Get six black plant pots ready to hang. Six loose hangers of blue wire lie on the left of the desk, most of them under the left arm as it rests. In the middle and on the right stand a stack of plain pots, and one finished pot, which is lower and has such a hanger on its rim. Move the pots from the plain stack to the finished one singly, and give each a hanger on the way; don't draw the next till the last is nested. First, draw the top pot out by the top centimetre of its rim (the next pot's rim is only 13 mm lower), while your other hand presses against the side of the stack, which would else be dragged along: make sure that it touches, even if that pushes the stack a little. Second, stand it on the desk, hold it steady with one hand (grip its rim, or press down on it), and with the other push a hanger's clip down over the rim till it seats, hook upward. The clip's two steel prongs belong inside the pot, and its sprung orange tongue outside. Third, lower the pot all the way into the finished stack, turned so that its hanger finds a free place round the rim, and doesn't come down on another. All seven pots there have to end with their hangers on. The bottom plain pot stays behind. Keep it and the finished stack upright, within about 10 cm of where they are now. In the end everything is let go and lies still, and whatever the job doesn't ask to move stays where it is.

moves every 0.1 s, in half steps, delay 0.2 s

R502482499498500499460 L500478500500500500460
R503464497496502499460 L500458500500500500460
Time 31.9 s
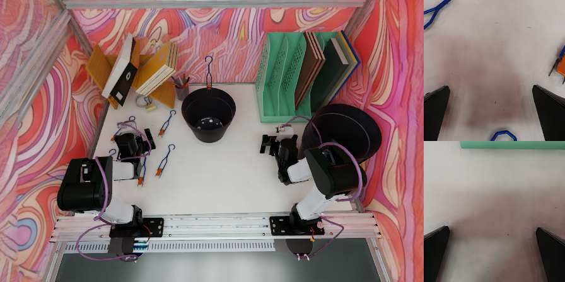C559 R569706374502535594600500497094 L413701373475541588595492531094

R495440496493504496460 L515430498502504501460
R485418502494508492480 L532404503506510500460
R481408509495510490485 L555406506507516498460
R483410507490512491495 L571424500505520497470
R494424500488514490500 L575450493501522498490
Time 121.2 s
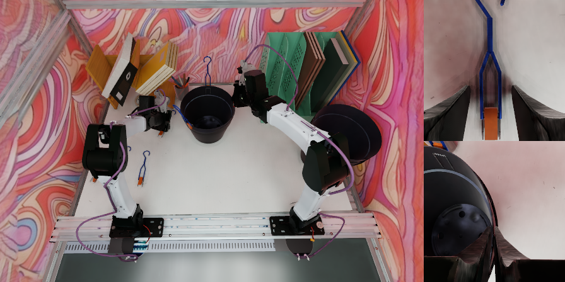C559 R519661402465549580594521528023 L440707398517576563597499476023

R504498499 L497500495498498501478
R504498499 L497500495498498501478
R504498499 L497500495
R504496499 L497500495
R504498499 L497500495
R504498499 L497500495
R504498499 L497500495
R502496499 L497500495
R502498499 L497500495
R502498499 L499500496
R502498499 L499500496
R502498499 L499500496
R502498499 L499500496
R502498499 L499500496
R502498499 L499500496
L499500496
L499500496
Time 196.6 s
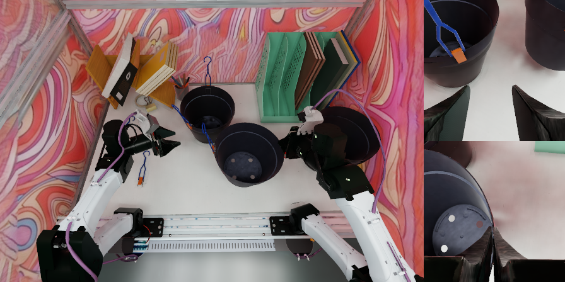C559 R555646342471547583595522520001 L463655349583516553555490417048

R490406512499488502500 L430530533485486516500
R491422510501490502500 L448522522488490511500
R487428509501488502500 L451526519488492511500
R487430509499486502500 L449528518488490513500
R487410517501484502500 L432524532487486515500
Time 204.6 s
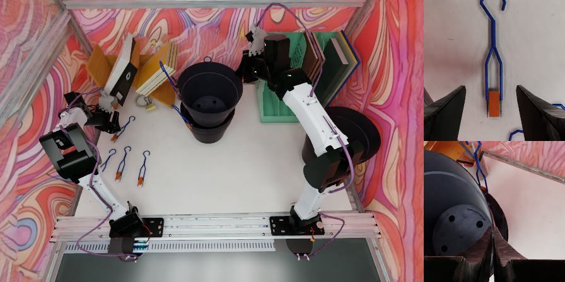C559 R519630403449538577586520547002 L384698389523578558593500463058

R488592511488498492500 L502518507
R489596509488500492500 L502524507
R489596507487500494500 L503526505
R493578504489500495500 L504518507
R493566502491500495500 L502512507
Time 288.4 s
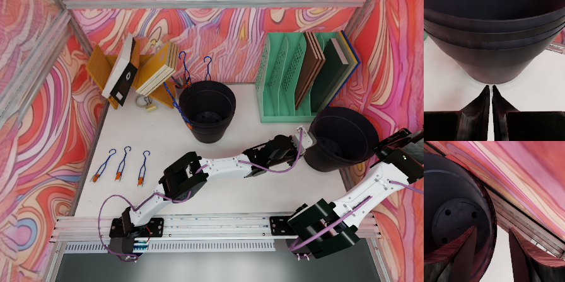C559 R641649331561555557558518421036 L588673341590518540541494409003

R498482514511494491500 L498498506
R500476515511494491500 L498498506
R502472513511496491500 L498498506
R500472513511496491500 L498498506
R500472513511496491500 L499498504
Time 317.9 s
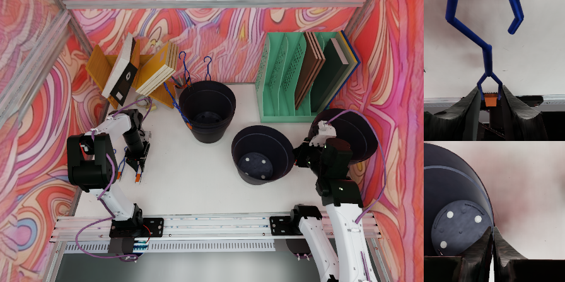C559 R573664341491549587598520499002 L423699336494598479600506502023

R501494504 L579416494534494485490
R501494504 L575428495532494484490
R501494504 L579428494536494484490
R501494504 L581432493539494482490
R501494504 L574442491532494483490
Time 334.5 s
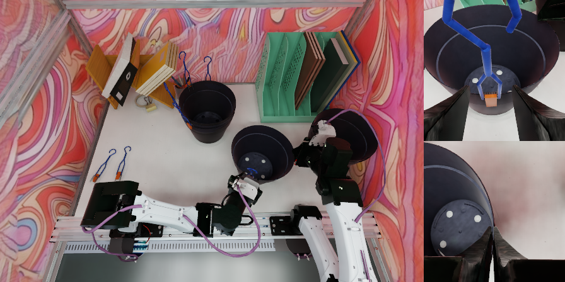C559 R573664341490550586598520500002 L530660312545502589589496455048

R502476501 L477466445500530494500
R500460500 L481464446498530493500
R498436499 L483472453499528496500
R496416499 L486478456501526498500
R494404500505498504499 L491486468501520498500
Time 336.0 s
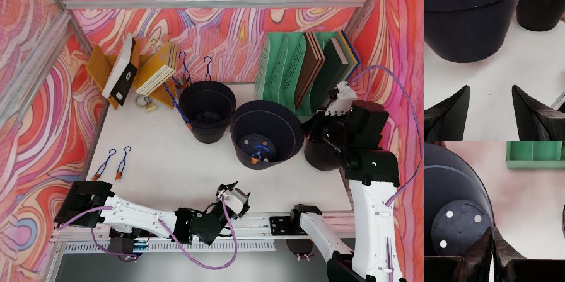C559 R569627347480546586597523510002 L523658302561504579579499439048

R465434506502484509499 L503482490500506494500
R461416513505480510499 L503482490500506494500
R466428509508484509499 L502482492500506494500
R462438514506484508499 L500482492498504493500
R459444519506486508499 L500482494498504493500
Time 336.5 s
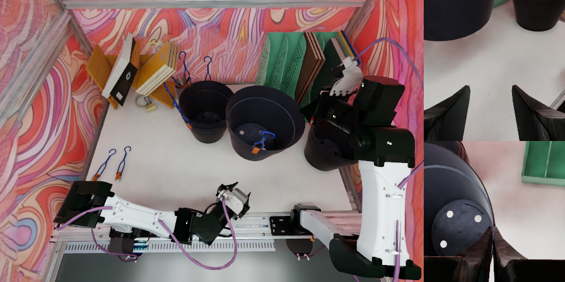C559 R564614352470544585595526520002 L524658302561504579579499439048

R452424527510484509499 L500482494500504494500
R461432520510488507499 L500482494500504494500
R458440527510490509499 L500484494500504494500
R453450532510490509499 L500484494500504494500
R445444544512490510499 L500484494500504494500
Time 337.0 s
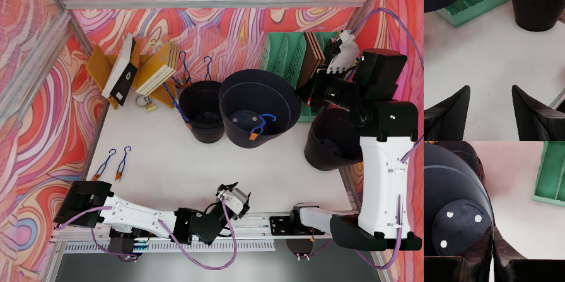C559 R558605360463541583592526529002 L524658301562504579579498438048

R458450537510494509499 L500484494500504494500
R458448544514496508499 L500484494500504494500
R457446546517498507499 L500484494500504494500
R446440555521496508499 L499486496500504494500
R458444544519500508499 L501490496
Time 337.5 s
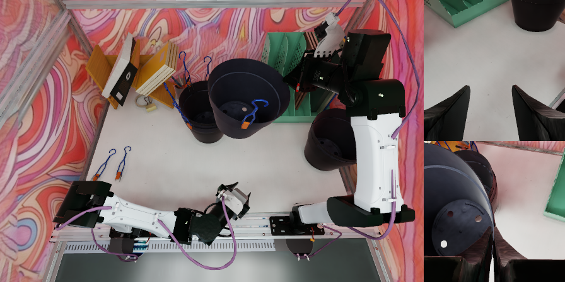C559 R549601369455539581589526537002 L523657301562504578578498438048

R459450548518500510499 L501494498
R456450549521500508499
R445442559524498509499
R437448565524496509499
R436456567524496509499
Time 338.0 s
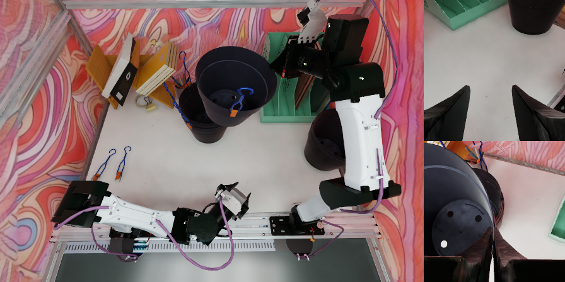C559 R539598380451533580587524543002 L523656301563503578578497437048

R449460554522498509499
R453470546521498508499
R459472540521500506499
R463472533519500506499
R469482526515500505499
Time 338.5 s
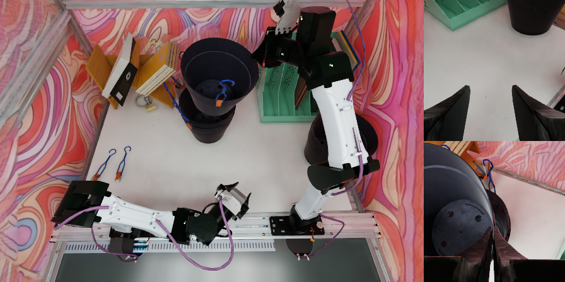C559 R528600391446529579584523549002 L523656301563502577577496437048

R479492521511500503499
R485494514512500502499
R488496511510500501499
R490492505508502502499
R491486502510502503499
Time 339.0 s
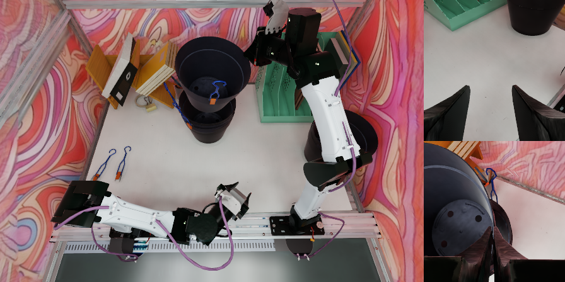C559 R524603396445528579583521551002 L523656301563502577577496437048

R491488502509502505499
R493496502506502502499
R494492498506502502499
R495482494510502503499
R495480494509502505499
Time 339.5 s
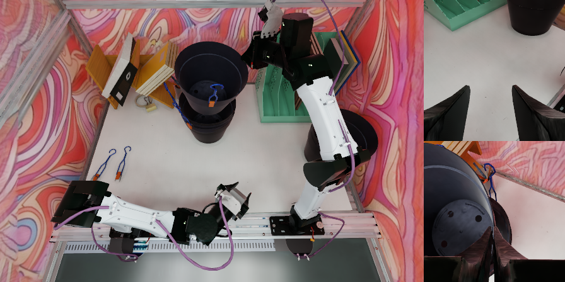C559 R523607397445529578583520552002 L523656301563502577577496437048

R498480493509502505499
R499468489509502505499
R499462489511502505499
R502460488511504505499
R502460488511504505499
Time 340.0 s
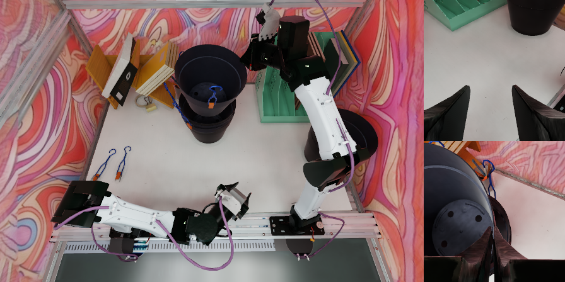C559 R522609398445531577583520552002 L523656301563502577577496437048

R502460488511504505499
R500460487511502505499
R500460487511502505499
R500460487511502505499
R502462488511502505499
R502462488511502505499
R502462488511502505499
R502464486509502505499
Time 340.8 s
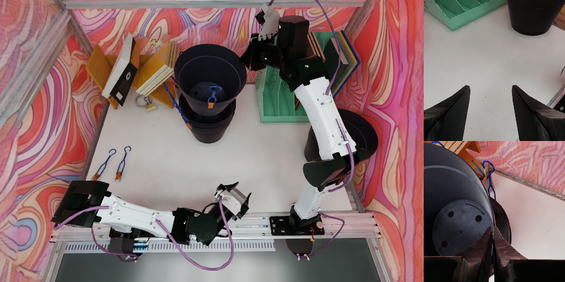C559 R522609398445530578583520551002 L523656301563502577577496437048

R502466486509502505499
R502466486509502505499
R502466486509502505499
R502466486509502505499
R502466486509502505499
R502468486507502504499
R503476490505500504499
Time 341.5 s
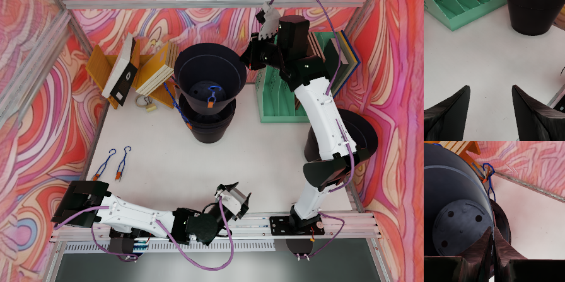C559 R522607398445528579584519551002 L523656301563502577577496437048

R501490496
hold
R501504504
R501504504
R498518506496502501499
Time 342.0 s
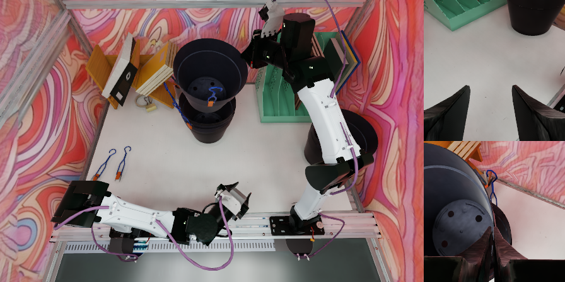C559 R522604396445525579583519552002 L523656301563502577577496437048

R496534507494502498499
R492556512490502497499
R490572514489500495499
R490580520487500494499
R489586522487502494499
R492562521491502495499
R489570524491500495499
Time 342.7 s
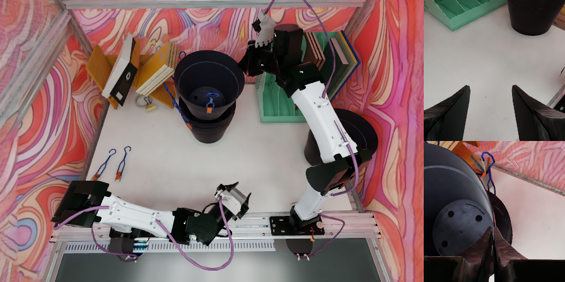C559 R520617398446533577584520550002 L523656301563502577577496437048

R488576526491500495499
R488574526491500495499
R488588528486500492499
R485592531486500492499
R484602533486500492499
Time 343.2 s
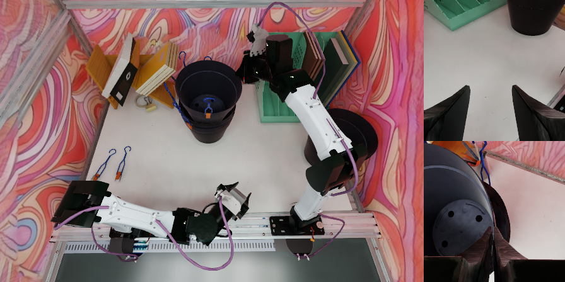C559 R519627400448538576585520549002 L523656301563502577577496437048

R486610531482500490499
R490592526484500491499
R491576522487500494499
R492564519491500495499
R493564517491498495499
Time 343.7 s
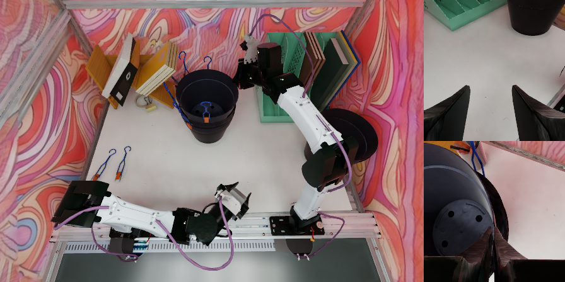C559 R518638403449544574586520547002 L523656301563502577577496437048

R494558515491498495499
R494558515489498495499
R494558515489500495499
R494560515489500495499
R494558513489500495499
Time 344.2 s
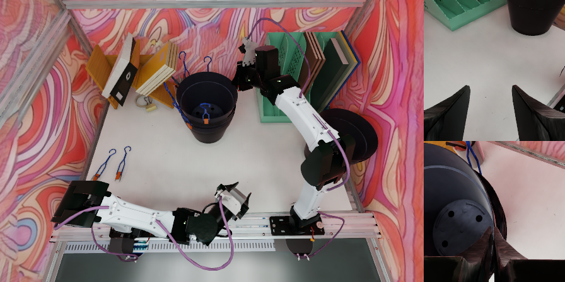C559 R517641404449544574586520547002 L523656301563502577577496437048

R495560511487498494499
R495562511487498494499
R495558511489498495499
R495552509489498495499
R496546507491498495499
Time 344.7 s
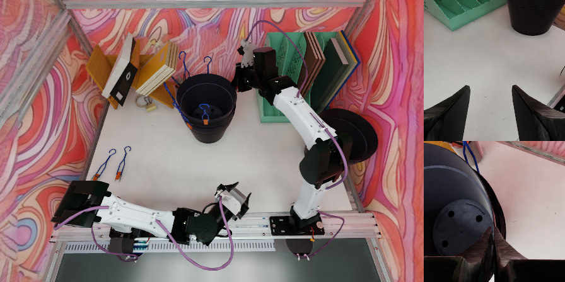C559 R517644405450546573586520547002 L523656301563502577577496437048

R496544507491500495499
R496544507490500497499
R496544507490500497499
R498544508490498497499
R498544508491498495499
R498544508491498495499
R496544507490498497499
R498544508490500497499
R496544507490498497499
R498544508490498497499
R498544508490498497499
R498544508490500497499
R496544507490498497499
R496544507490498497499
R498544508490498497499
R498544508490500497499
R496544507490498497499
R498544508490498497499
R498544508490498497499
R498544508490500497499
R498544508490500497499
R498544508490500497499
R498544508490498497499
R498544508491498495499
R498542508491498495499
R498542506490500497499
R498540506490500497499
R498538506490500497499
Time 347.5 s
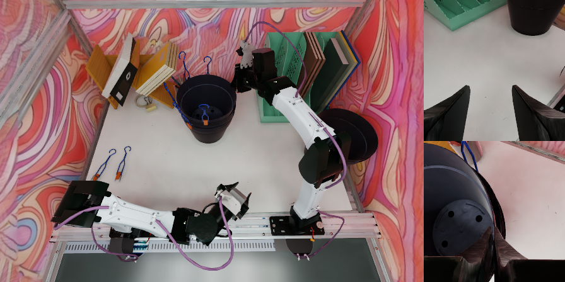C559 R517645406450547573586519547002 L523656301563502577577496437048

R498538506490500497499
R499538504491498495499
R498538506491498495499
R498538506490500497499
R499542504490500497499
R499546504492500498499
R499546504493500496499
R499548504493500496499
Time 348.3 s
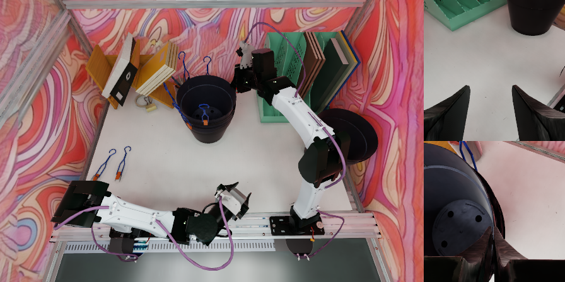C559 R516646406450547573586520547002 L523656301563502577577496437048

R499542502492498498499
R499540502492498498499
R498540501492498498499
R498536499492498498499
R498536499492498498499
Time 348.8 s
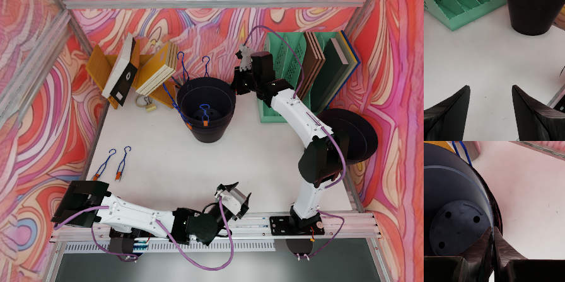C559 R516649406450547573586519546002 L523656301563502577577496437048

R498536499490498497499
R499534498490498497499
R499534498490498497499
R499534498490498497499
R499534498490498497499
R499534498490498497499
R499534498490498497499
R499534498490498497499
R499534498490498497499
R499532498492498498499
R499530498492498498499
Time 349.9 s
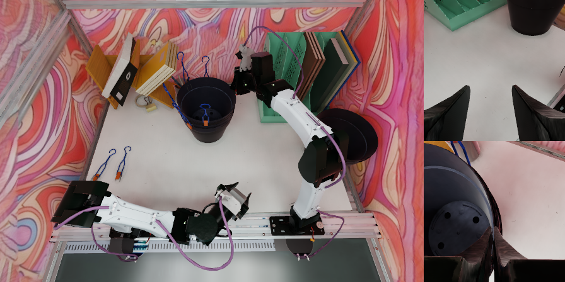C559 R517649407450547573586520546002 L523656301563502577577496437048

R497528495493498496499
R497526495493498496499
R497526495493498496499
R497512495493498496499
R497500495493498496499
R497500495493498496524
R498500493493498496524
